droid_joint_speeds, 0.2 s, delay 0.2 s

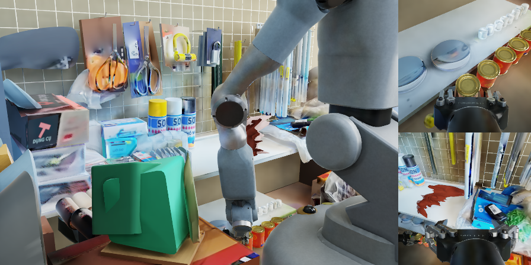R joints -111 76 71 137 17 -33 -40, 296 -317 186, 76 25 -60, 30 -95 -1, 104. L joints 25 -75 99 -40 -85 -22 -13, 371 93 -324, 50 -36 -79, -63 -77 -6, 55. Camera -462 875 394, 78 -58 -24, -60 -80 0

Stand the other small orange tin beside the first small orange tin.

[0.00, 0.00, 0.00, 0.00, 0.00, 0.00, 0.00, 0.00, 0.00, 0.00, -0.01, 0.00, 0.00, 0.00, 0.00, 0.54]
